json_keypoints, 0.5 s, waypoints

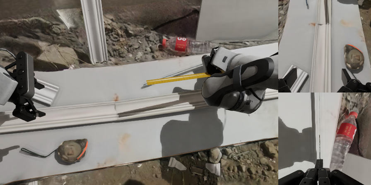R 635 -382 29, 65 9 -76, 74 15 65, 2. L 495 233 197, 4 -42 -91, -100 2 -5, 88. Camera 72 19 963, 46 -9 -88, -19 -98 0
{"right": {"points": [557.5, -392.1, 120.2, 627.0, -383.3, 22.3, 643.1, -380.1, 36.3]}, "left": {"points": [490.1, 282.7, 305.8, 440.8, 233.8, 194.0, 549.0, 231.9, 199.6]}}

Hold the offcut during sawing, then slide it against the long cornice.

{"right": {"points": [566.3, -392.3, 114.5, 631.3, -383.9, 12.6, 656.5, -378.4, 34.8]}, "left": {"points": [487.1, 295.8, 305.1, 435.6, 246.6, 194.3, 543.8, 243.2, 198.5]}}
